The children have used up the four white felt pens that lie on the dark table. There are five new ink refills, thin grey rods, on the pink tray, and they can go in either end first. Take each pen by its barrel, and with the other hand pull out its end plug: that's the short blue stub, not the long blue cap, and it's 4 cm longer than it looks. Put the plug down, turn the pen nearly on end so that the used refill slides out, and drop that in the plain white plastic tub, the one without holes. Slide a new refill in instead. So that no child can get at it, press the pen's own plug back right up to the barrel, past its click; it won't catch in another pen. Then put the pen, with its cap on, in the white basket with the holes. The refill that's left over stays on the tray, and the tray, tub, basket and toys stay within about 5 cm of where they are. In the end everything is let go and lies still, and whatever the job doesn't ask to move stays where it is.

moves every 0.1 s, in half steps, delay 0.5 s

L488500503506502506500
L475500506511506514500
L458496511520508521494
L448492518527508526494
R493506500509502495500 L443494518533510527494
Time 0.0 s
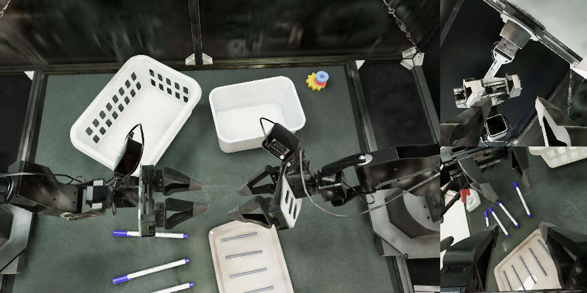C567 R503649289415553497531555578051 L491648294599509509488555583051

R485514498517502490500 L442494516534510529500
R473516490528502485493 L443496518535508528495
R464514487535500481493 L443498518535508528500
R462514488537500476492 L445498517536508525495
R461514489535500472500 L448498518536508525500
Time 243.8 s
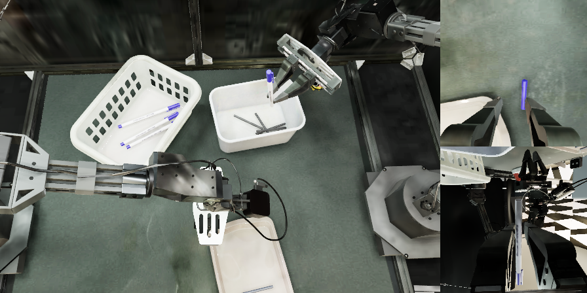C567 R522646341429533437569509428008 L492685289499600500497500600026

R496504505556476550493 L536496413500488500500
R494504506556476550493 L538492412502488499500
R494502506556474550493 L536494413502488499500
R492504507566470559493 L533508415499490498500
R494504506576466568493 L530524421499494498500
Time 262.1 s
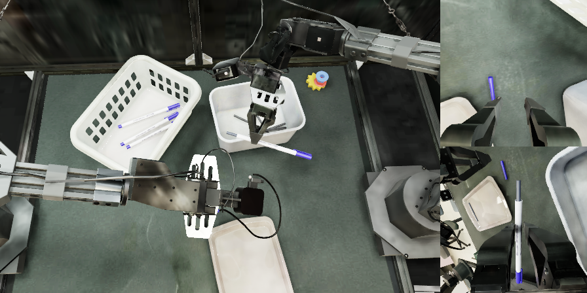C567 R515659325475581448525558578008 L487679301504598519507481598025

L491534501496498505500
L489538502496498505500
L488536503
L488534503
L488532503
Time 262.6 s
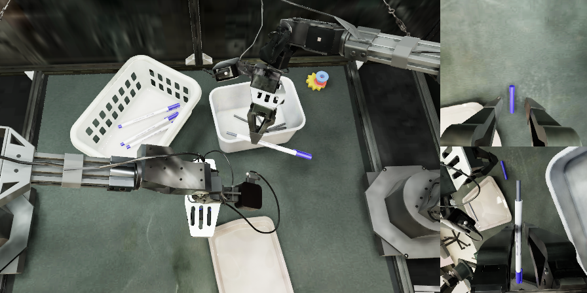C567 R515659325475581448525558578008 L487686298501600502501498600025

L488532503
L488528503
L488522503
L489518504
L488514503
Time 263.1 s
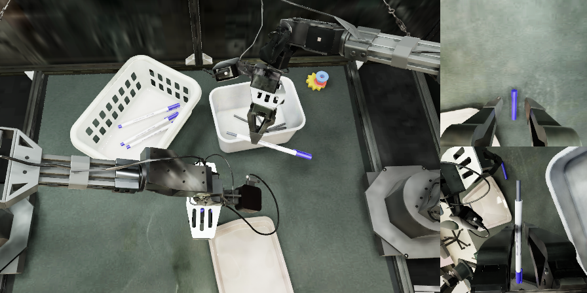C567 R515659325475581448525558578008 L487691297501600501501499600025

L488514503
L490510503
L495506503
L497504502
hold
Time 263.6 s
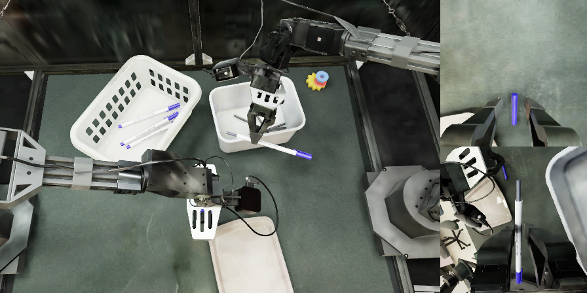C567 R515659325475581448525558578008 L486693297501600501501499600025

hold
hold
hold
L503502501
L503508501
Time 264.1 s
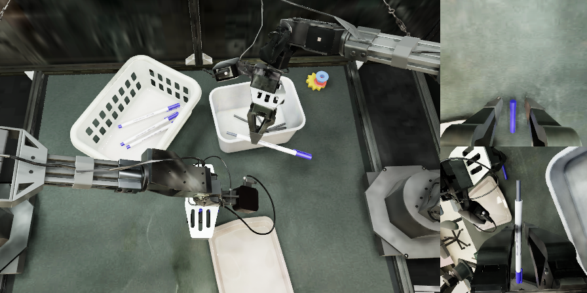C567 R515659325475581448525558578008 L485694298499600500500500600025

L503506501
L503502501
L501502502500500500475
L503502501500500500475
L501502502500500500487
L501502502500500500495
L501502502500500500495
L501502502500500500495
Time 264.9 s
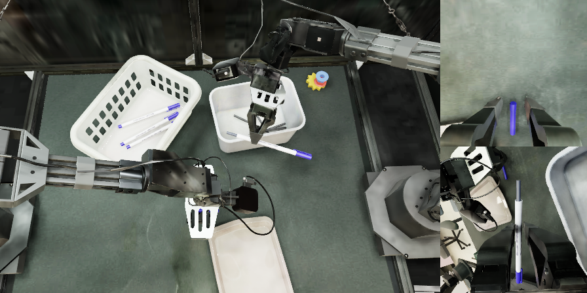C567 R515659325475581448525558578008 L485695297499600500500500600013

L502478503504502500495
L500454504509502499495
L502432511523506495495
L508412514533510489495
L510408520541514487495
L501416525544514488495
L494430541545514489495
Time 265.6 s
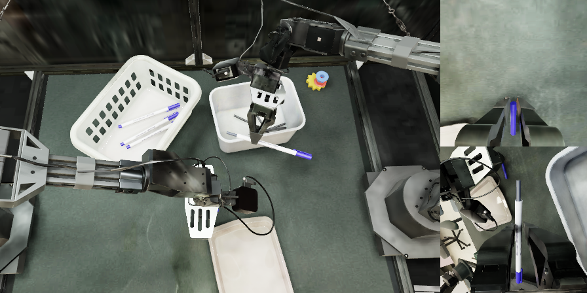C567 R515659325475581448525558578008 L484694299497600502502498600006

L492436549543514490495
L492442556545512489495
L491444555545512489495
L492444556545514489495
L493444554545514489495
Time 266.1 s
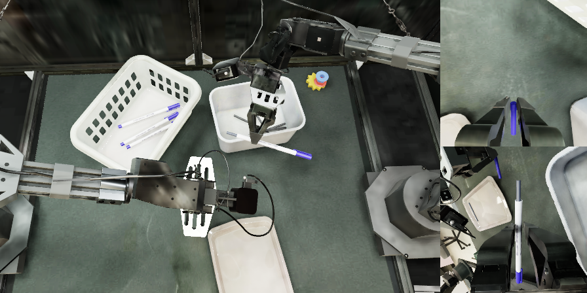C567 R515659325475581448525558578008 L484681306503595530509470595006

L493444554545514489495
L493446554545514489495
L494444555545514489495
L494444555545514489495
L510444548540512490495
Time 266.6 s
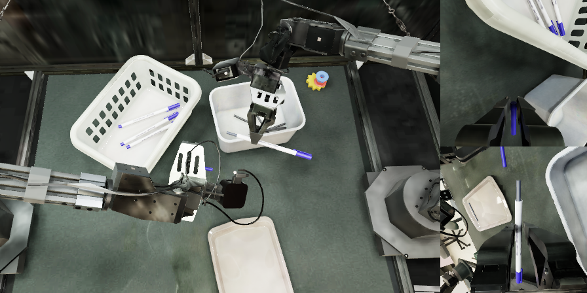C567 R515659325475581448525558578008 L481672320511580559516440579006

L525444546534510491495
L526458528521504492495
L524474513510500494495
L523482500503498493495
L523484495
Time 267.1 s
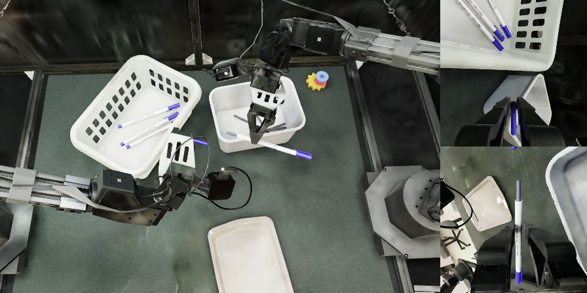C567 R515659325475581448525558578008 L481663332522557579520418553006

L522486494
L520486495
L514488496
L509490495
L507488496
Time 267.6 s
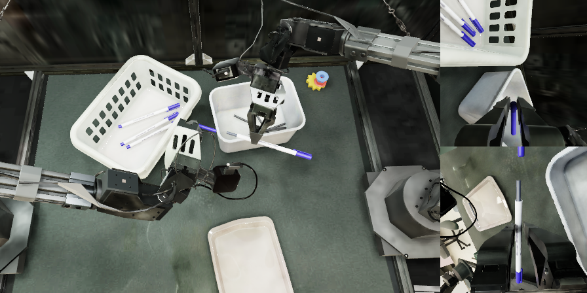C567 R515659325475581448525558578008 L485659336525550583519413546006

L506490494
L506490494
L506488494
L506490494
L504494495
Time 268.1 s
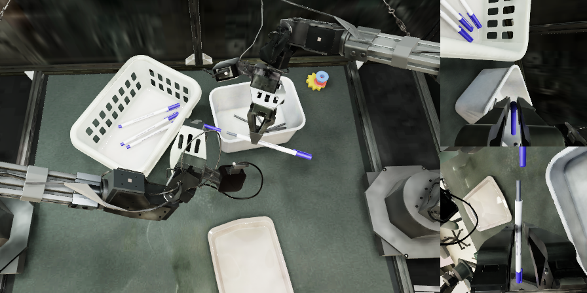C567 R515659325475581448525558578008 L487658336525550583519413546006

L502496496
L502498496
L500498500
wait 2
L502494503504508511495
L505488504507516524495
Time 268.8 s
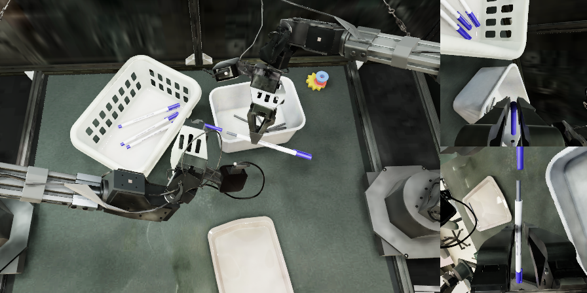C567 R515659325475581448525558578008 L487658335525549583518413546006

L507486508509520530495
L509482506509520530495
L510480508508520528495
L509480511508520528495
L512480512508520528495
L513478513508518528495
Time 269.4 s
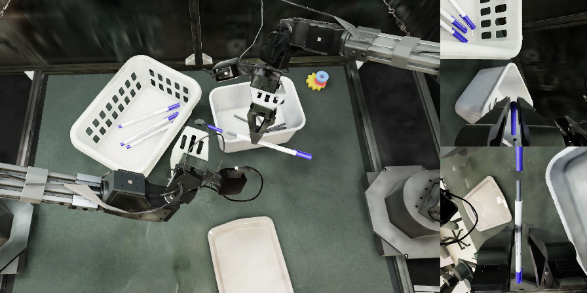C567 R515659325475581448525558578008 L488657335526549583532414540006

L513482511505510516495
L513490506501502506495
L513496502
L513504499
L509506499
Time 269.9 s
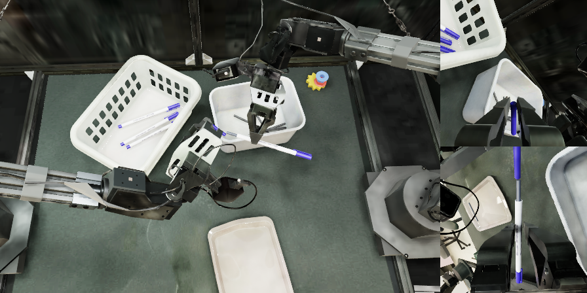C567 R515659325475581448525558578008 L492654336528550582558423526006

L510508497
L511506496
L511506496
L507506496
L503506498
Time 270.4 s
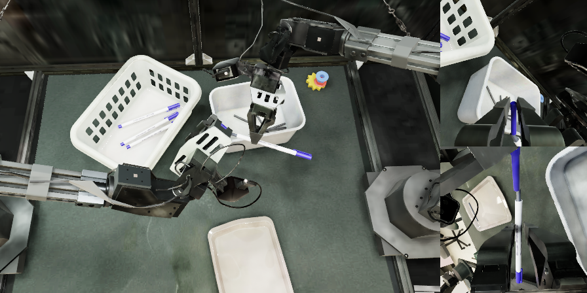C567 R515659325475581448525558578008 L495653336528549582559423526006

L502504499
L499506498
hold
L501504497
hold
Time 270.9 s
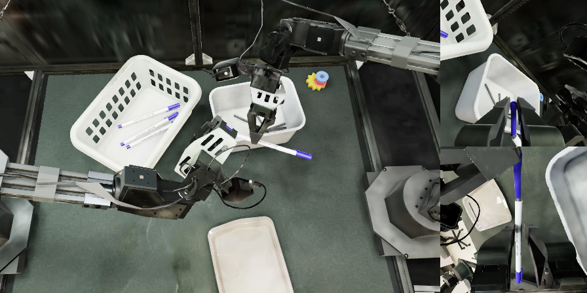C567 R515659325475581448525558578008 L496653335528549582559423526006

hold
hold
hold
hold
L498504501
L499504498
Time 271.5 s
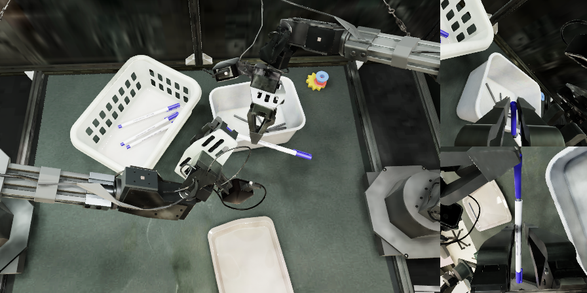C567 R515659325475581448525558578008 L496653335528550582560424526006

L500504500
hold
L500502500
L502500499
L504500500
L508500498
L507498496
L505498497
L505496497499500498495
L504496495497498495495
L504498495497496490495
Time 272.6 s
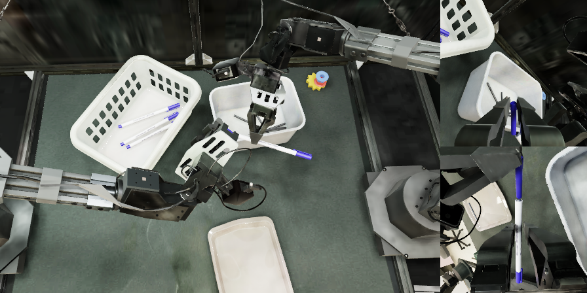C567 R515659325475581448525558578008 L497654335528550582560424525006

L502496496496494486495
L500502496494490483495
L499504494494488478495
L499508494492486475495
L499510494492484472495
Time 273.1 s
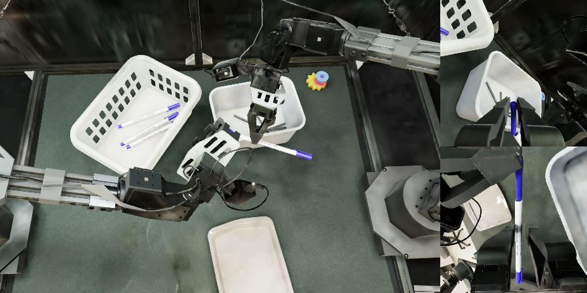C567 R515659325475581448525558578008 L497654335527550582557423528006

L498510492491484470495
L499514491491484470495
L500508493495490480495
L503506493498492485495
L505508492498492485495
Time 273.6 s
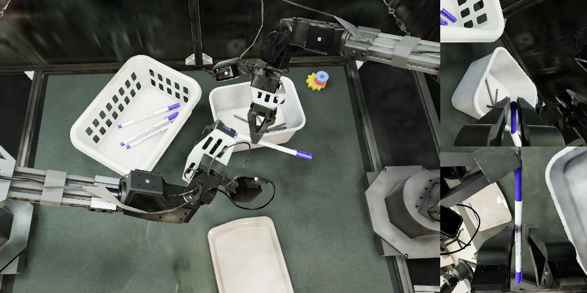C567 R515659325475581447525558578008 L497656334527550582541417537006

L506508491497494488495
L509504492497496490495
L508504493497498495495
L504502495
hold
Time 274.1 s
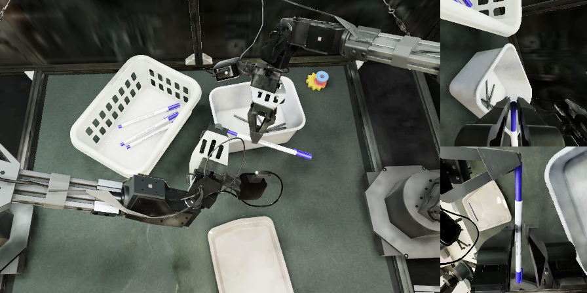C567 R515659325475581448525558578008 L497658333528549583522413544006

L501502497
hold
hold
hold
L511502496
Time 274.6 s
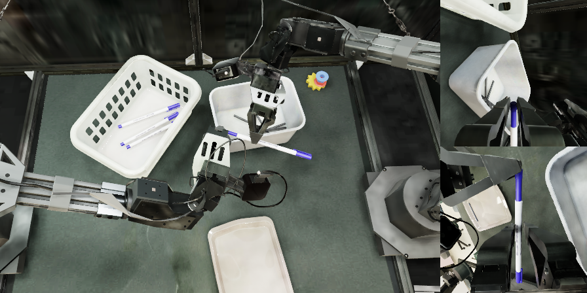C567 R515659325475581448525558578008 L499658332528549582518413546006

L524504490
L532504488
L531502489
L529502490
L529500490
R496498500 L532502488
R492498498 L537500484
R492496498 L527500486
R488494496 L523498484502508499495
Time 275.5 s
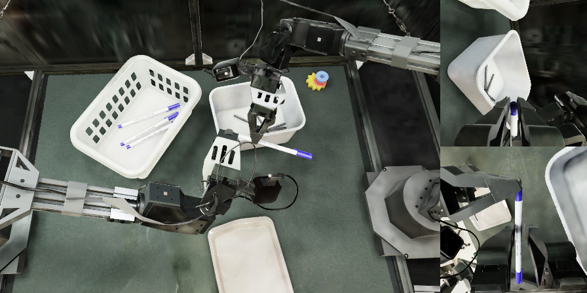C567 R515660325476582448525557578008 L504659330527549583516413546006

R485494495 L520496483502510499495
R484494496500502504493 L519496481503510501495
R484494496500502504493 L510494485502510499495
R484492496499502505493 L500494488502510499495
R484492493500502507493 L490492492500510500495
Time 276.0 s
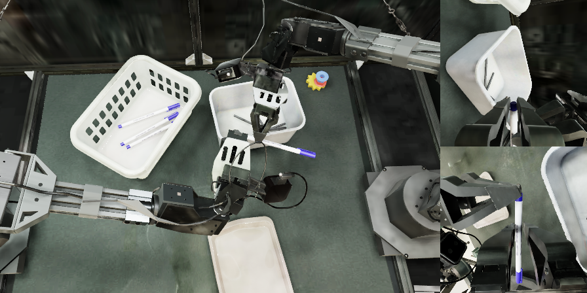C567 R517660325478582448526557578008 L507659331524549584516413547006

R485494495501502506493 L482494494500508500495
R490494495 L487496494500504500515
R492494495 L494496494500504500515
R499496498 L497496495500502500511
R503498505 L496492500
R506498506 L493492504
R506498506 L495492503
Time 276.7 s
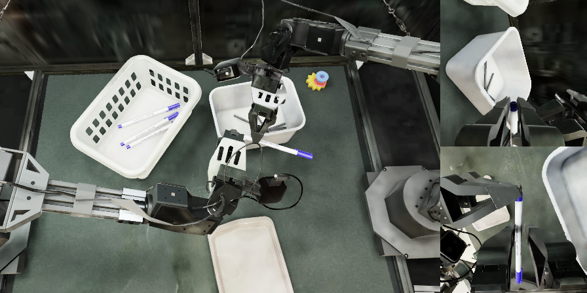C567 R515660325475582448526557578008 L505659330527549583517413545009

R504498507 L495490503
R502500503 L485490507
R502500503 L479490508
L476492510
L483494510
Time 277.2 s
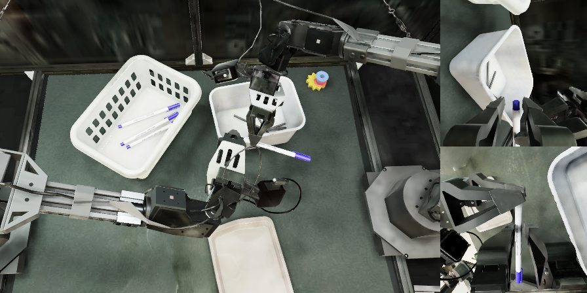C567 R514660324475582448525557578008 L505660329527549583518413546020

L486496511
L485496514
L483496515
L482494516
L482496516
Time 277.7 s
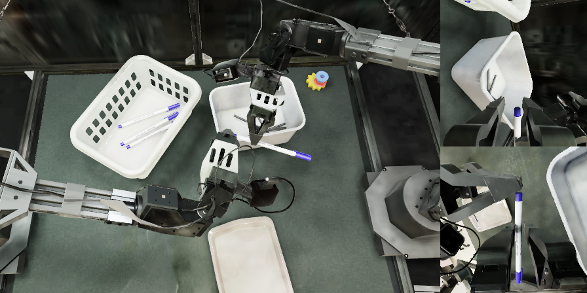C567 R514659324475582448525557578008 L501659329528549583518413545020

L485498514
L491498512
L495498510
L497500511
L497500511
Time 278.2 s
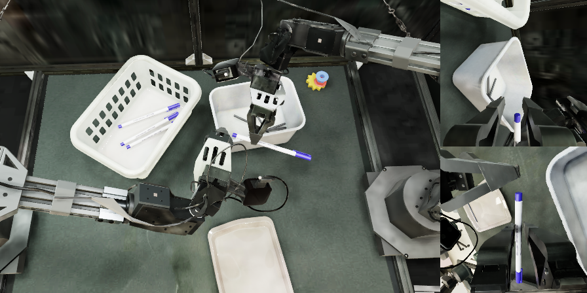C567 R514659324475582448525557578008 L498659330528549583518413545020

L498500508
L498500504
hold
hold
hold
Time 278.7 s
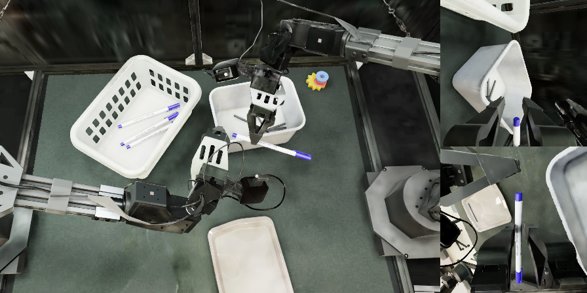C567 R514659324475582448525557578008 L498658331528549583518413545020

L480498491
L460496480
R483494506503496505493 L443492464499500498505
R464486514508492509493 L434492453500500500505
R453482519510492513493 L438494451
R437482519513488513493 L436496452
R424482520516484516493 L434500456499500503500
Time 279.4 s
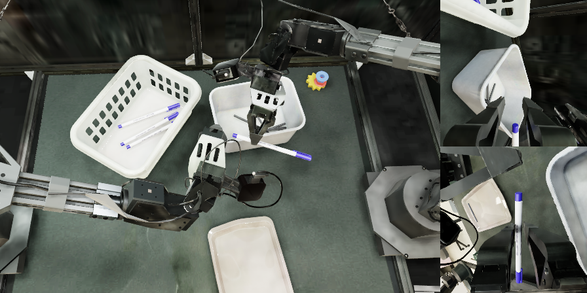C567 R515660324475582448525557578008 L494658332527549583517413546020

R419482521518482517493 L432500457
R417482522519482519493 L442502462501498502500
R416480523520484521493 L452504466
R420482522520486521493 L459506471
R418482519520484521493 L476508479
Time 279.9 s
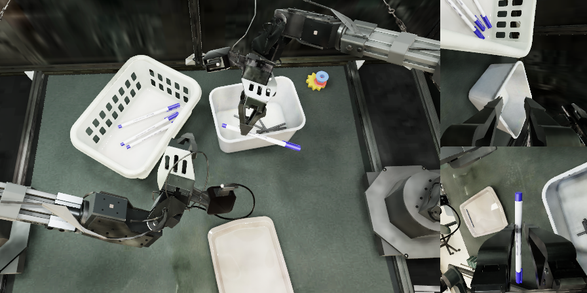C567 R506654329470584454515552584008 L479656324527549583515413546024

R416480523521482523493 L490508487
R423482516517484520493 L498508492
R421482517520484521493 L499510494
R418480519521482523493 L499510494
R428484516519484519493 L499510494
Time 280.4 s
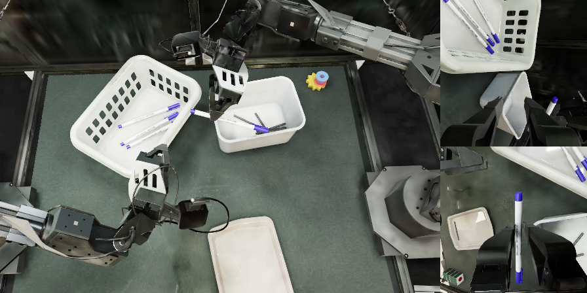C567 R490649335462585463497539592008 L470654318526548583514413546024

R425486515518484522493 L499508494
R420484518522482524493 L500508496
R431486514517486520493 L501508497
R431486514518486522493 L502506499
R421486517522482524493 L500504500
